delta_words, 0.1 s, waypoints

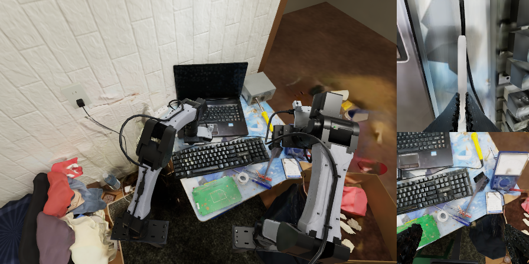R 299 588 351, 0 89 46, 100 3 -5, 94. L -26 878 499, -3 100 -6, 4 -6 -100, 9. Camera 898, 1 84 54, 100 -1 0

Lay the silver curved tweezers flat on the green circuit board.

R right 0 L right 3 up 41 away 11 tipaway 3 tipright 1 close 5
